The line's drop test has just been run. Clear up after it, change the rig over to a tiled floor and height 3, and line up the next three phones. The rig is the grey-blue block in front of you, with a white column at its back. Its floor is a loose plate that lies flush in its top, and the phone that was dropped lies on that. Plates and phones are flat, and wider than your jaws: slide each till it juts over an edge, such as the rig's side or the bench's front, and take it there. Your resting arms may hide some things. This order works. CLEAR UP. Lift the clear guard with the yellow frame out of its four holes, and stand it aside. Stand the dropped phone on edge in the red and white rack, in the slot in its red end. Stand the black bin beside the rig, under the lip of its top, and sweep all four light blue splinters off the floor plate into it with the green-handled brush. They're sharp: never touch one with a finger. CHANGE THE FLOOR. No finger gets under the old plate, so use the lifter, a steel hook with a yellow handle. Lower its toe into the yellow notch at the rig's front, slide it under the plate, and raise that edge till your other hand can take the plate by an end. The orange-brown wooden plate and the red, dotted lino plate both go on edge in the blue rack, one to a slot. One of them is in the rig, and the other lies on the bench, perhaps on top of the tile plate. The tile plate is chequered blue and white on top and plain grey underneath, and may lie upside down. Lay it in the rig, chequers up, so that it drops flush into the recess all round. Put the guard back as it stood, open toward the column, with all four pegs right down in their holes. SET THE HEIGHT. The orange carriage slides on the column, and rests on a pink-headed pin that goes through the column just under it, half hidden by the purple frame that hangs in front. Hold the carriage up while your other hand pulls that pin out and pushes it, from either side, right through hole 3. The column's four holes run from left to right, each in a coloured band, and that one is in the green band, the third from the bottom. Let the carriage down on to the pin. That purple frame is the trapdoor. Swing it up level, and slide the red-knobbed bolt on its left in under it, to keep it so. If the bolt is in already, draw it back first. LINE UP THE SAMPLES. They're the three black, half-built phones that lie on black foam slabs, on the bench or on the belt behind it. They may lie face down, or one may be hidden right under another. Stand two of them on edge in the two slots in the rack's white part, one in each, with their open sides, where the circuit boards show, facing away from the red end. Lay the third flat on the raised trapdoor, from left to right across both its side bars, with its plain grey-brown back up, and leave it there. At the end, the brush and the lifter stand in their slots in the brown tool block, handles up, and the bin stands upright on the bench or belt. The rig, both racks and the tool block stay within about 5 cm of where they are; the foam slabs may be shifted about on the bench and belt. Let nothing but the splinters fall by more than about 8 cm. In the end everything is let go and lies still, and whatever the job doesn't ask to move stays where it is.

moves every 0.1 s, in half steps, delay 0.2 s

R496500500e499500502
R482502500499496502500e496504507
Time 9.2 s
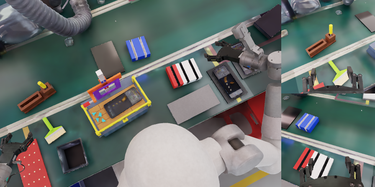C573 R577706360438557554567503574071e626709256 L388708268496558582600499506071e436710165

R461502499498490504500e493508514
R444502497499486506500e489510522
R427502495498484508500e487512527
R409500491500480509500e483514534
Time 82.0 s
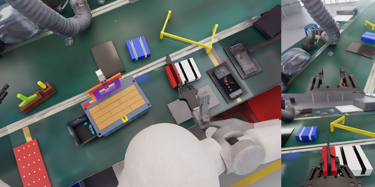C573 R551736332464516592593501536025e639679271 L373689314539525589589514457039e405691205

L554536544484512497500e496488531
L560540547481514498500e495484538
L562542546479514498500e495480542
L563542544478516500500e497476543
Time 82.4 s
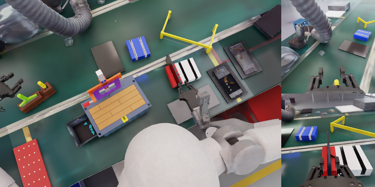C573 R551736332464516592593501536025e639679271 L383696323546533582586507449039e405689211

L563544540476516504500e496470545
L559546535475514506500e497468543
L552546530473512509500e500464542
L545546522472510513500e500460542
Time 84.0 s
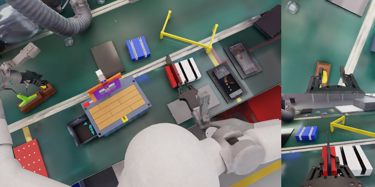C573 R551736332464516592593501536025e639679271 L394723330528591530579496439039e407657237

L473492487493494510500e504480502
L484494492496496507500e502488501
L493498496e502496501
hold
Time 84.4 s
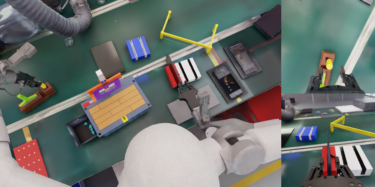C573 R551736332464516592593501536025e639679271 L388721327519595526582500442039e408652239

hold
hold
hold
hold
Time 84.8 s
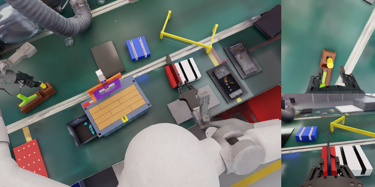C573 R551736332464516592593501536025e639679271 L388721327518595526582500443039e408652239

hold
L500510500498504499500e505502509
L504532500497512496500e511506523
L507554499495522496500e519510538
L502564496496528500500e526514548
L496554498498530504500e527514549
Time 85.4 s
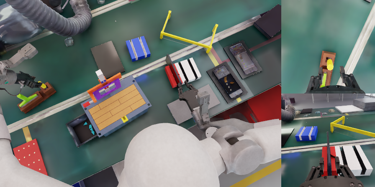C573 R551736332464516592593501536025e639679271 L388724327521595524578499437039e409652241

L493538501499526506500e526514542
L492522503499516506500e517512528
L497510501499508502500e509506513
hold
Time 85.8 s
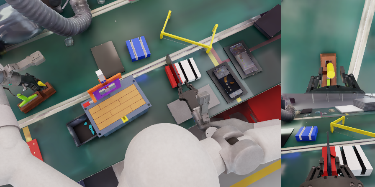C573 R551736332464516592593501536025e639679271 L388733328524595520565500424039e414655249

hold
hold
hold
L502500501500500500461
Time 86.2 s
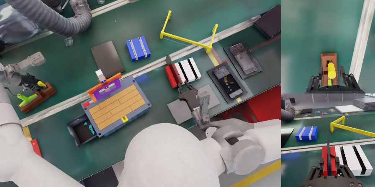C573 R551736332464516592593501536025e639679271 L388734328523595519563500422039e415655251

L502500501500500500461
L500500500500500500473
L500500500500500500485
L499498502500500500485
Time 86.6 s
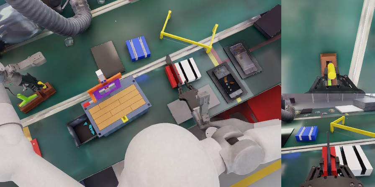C573 R551736332464516592593501536025e639679271 L388734328524595519563500422016e415655251

L499498502500500500485
hold
hold
hold
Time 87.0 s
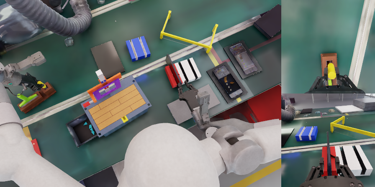C573 R551736332464516592593501536025e639679271 L388734328524595519563500422016e415655251

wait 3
L502488501500484500490
L502476501502468501490
L498462499502462501490
L498456499500464500490
L500454500500468500490e483478463
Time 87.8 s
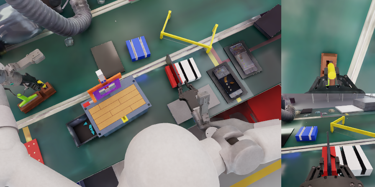C573 R551736332464516592593501536025e639679271 L388732328520595522574500433016e413651247

L501452503502470501490e484484463
L504444506504472500490
L503436504503474499490
L501458503502484501490
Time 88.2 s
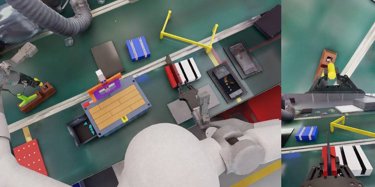C573 R551736332464516592593501536025e639679271 L388723328514596526588500453016e410646240

L498484504
hold
hold
hold
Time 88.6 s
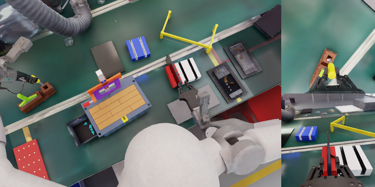C573 R551736332464516592593501536025e639679271 L388717328511595528592501461016e410642238

L503496499e499498497
L512494495502500496490e496494489
L526488488501500494490e493490477
L537484478501502494490e490486466
L553480473502502492490e489482454
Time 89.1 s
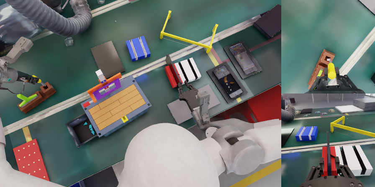C573 R551736332464516592593501536025e639679271 L390716327513595528592499461016e409642236

L564474464501502489490e488480447
L575474456501504489490e489482441
L584472447501506489490e489484435
L592472438500508491490e491488431
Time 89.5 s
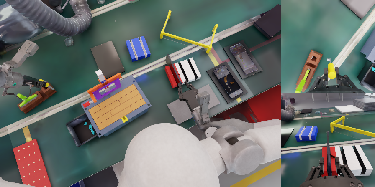C573 R551736332464516592593501536025e639679271 L401713321520594528592493460016e407639227

L597474434500508491490e491492431
L599476430498510490490e495498433
L596478427499512493490e496502436
L592482425500514496490e497506438
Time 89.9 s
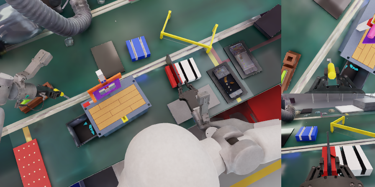C573 R551736332464516592593501536025e639679271 L420708309528592526589486456016e406637214

L584486428499514497490e498508445
L572490435498512499490e500510455
L558492444498510499490e500510464
L543494458500508500490e501508471
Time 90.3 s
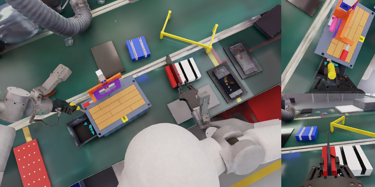C573 R551736332464516592593501536025e639679271 L438705294533592522584482449016e405638203

L523496476e502504483
L509498491e501502494
hold
hold
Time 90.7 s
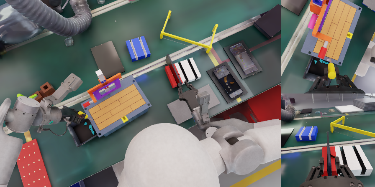C573 R551736332464516592593501536025e639679271 L446704287534592520582482445016e405639198

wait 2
L513498504501506503490e501492512
L552496516505518512490e507472541
L604500528508536520490e515452579
L643508521509548522490e523444607
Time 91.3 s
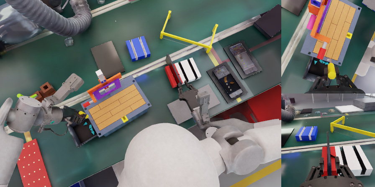C573 R551736332464516592593501536025e639679271 L448704288533592520580484443016e406638200

L660516505509552518490e532450613
L646520489507546512490e534464599
L596518485504530506490e526480566
L540510491501512503490e513492528
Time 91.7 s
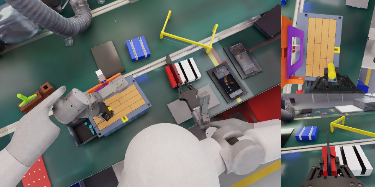C573 R551736332464516592593501536025e639679271 L476705291527595518560498420016e410629217

L508502497
hold
hold
hold
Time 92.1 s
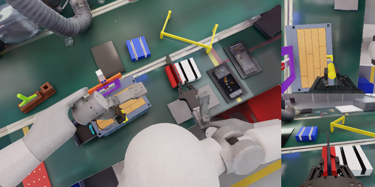C573 R551736332464516592593501536025e639679271 L484707289526595517553500415016e413627225

L500518500e500504509
L497552501498502504490e499514524
L497564496e499518529
L500538496e498512517
L499512497
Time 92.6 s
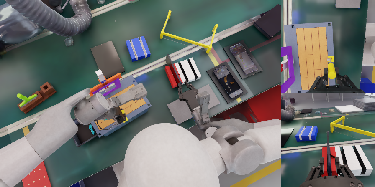C573 R551736332464516592593501536025e639679271 L484712290525595517553501415016e413628227

hold
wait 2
L500504500
L500508500
L500510500e513480502
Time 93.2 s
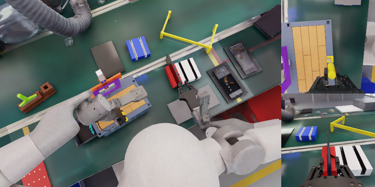C573 R551736332464516592593501536025e639679271 L484715289525596516552500415016e413629228

L500508500e515474501
L500500500
hold
hold
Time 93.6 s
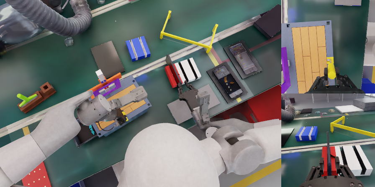C573 R551736332464516592593501536025e639679271 L484716290525595516552500415016e414626228

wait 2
L498500499e499500497
L496496500e500500496
L496494500e500498496
L496496503e499498497
L498498504
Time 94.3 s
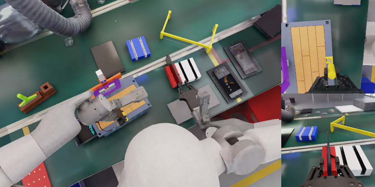C573 R551736332464516592593501536025e639679271 L484716289525596515552500415016e414626228

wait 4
L499502502
L499506502
L500508500
L501508498e511484501
L500500500
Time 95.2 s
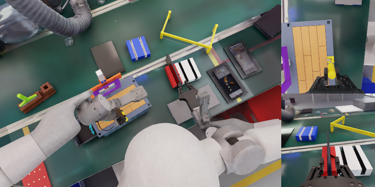C573 R551736332464516592593501536025e639679271 L484716290525596516552501415016e415625228

L500500500
hold
hold
hold
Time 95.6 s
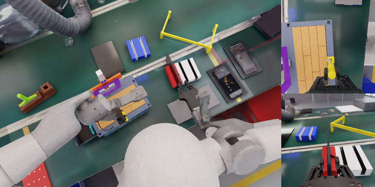C573 R551736332464516592593501536025e639679271 L484717290525596516552501415016e416624228

Le492510498
L501504498
L503508499e503494499
L500506500e508488497
L499508497
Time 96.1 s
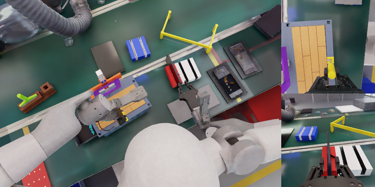C573 R551736332464516592593501536025e639679271 L484717290525595516552500415016e415624229

L499508497
L499508497
L499508497
L500510496
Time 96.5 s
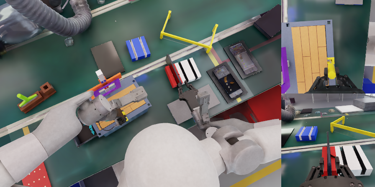C573 R551736332464516592593501536025e639679271 L484718290525595516553500415016e416623229

L502510496
L501506498
L500500500
hold
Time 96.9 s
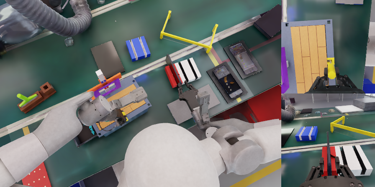C573 R551736332464516592593501536025e639679271 L484719290525595516553501415016e416624229

hold
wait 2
L496500498
L493500505
L489500513
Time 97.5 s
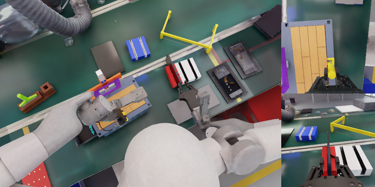C573 R551736332464516592593501536025e639679271 L484719290525595516552500415016e416624229

L492486512
L496472505
L496466503e513474482
L496466507e515472483
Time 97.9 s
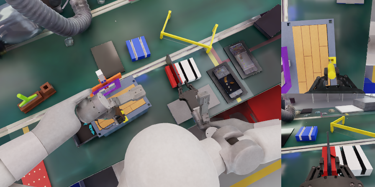C573 R551736332464516592593501536025e639679271 L483718291525596515552500415016e416623229

L496466509
L495466511
L494468513
L493468514
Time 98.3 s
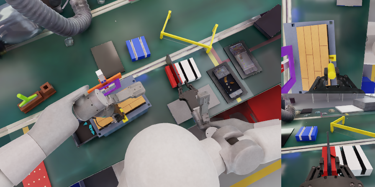C573 R551736332464516592593501536025e639679271 L482712292525596515552499415016e418619226

L496480509e511484492
L499490506e510486494
hold
hold
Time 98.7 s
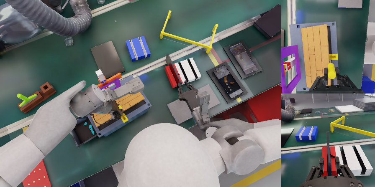C573 R551736332464516592593501536025e639679271 L481707294525596515552500415016e420617225

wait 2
R494492504506494496500e501492507
R476470513520480487500e500476522
R450446520538458476500e498456541
R422434513554438466500e492438558
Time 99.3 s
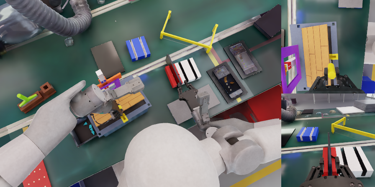C573 R549734333461513591592498539025e639678273 L481707294525596516552500415016e420616225

R402442492563424457500e482430574
R390460466567414450500e470426583
R389486444570408447500e457426588
R405506438569412449500e447434586
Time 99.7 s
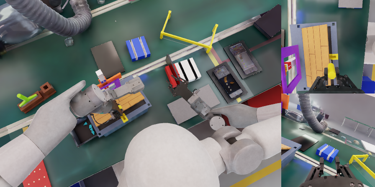C573 R531722331423497564559457568025e636667285 L481707294525596516552500415016e420616225

R410538420571408446500e429436599
R431550431558422455500e429454586
R461544457541448471500e450476553
R477526478526470484500e469486532
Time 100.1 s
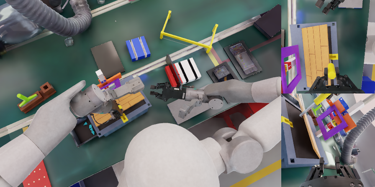C573 R513725318401511509495416553025e627655300 L481707294525596516552500415016e420616225

R491512491508488493500e488496512
hold
hold
hold
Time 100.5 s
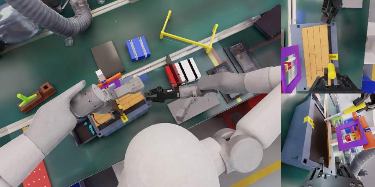C573 R509729314403522492477410537025e621652307 L481707294525596516552500415016e420616225

hold
R486506502e484500514
R453514501e449504544
R440518495e440510551
R465512490e466508528
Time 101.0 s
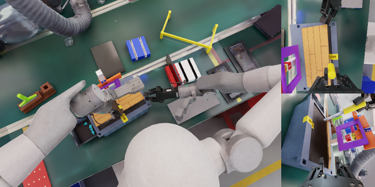C573 R506730314403521493477410538025e619652308 L481707294525596516552500415016e420616225

R492506494
hold
hold
hold
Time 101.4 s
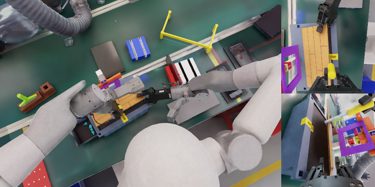C573 R500732313403522492477410538025e613653314 L481707294525596516552500415016e420616225

hold
R499500502502500501475
R499500502502500501475
R500500500500500500485
hold
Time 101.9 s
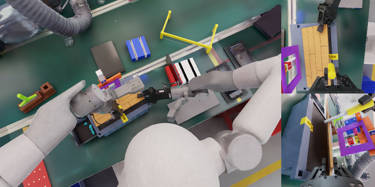C573 R500732314403521492477410537010e613653314 L481707294525596516552500415016e420616225

hold
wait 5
L504502491
L511502483
L512498479
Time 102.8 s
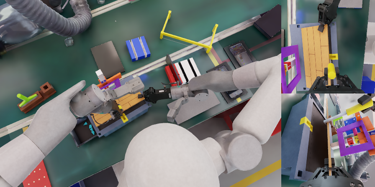C573 R500732313403521492477410537005e613654314 L481707294525596516552500415016e420616224

L511494481
L507478477e508484475
L504462473e508482461
L510442507
